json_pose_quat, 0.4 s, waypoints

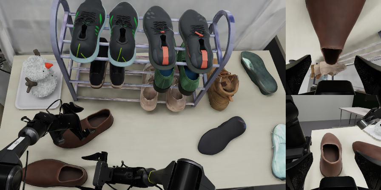R 135 142 103, 18 94 -30, 98 -18 2, 97. L 340 141 105, 32 -55 -77, 86 50 0, 100. Camera -3 6 1046, 43 -10 -90, -5 -99 9
{"right": {"position": [0.135, 0.142, 0.103], "rotation": [0.372, -0.616, -0.520, -0.460], "gripper": 0.097}, "left": {"position": [0.340, 0.141, 0.105], "rotation": [0.294, 0.468, 0.816, -0.171], "gripper": 0.100}}

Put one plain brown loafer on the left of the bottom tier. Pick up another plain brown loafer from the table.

{"right": {"position": [0.133, 0.146, 0.087], "rotation": [0.370, -0.622, -0.536, -0.434]}, "left": {"rotation": [0.293, 0.468, 0.815, -0.175]}}
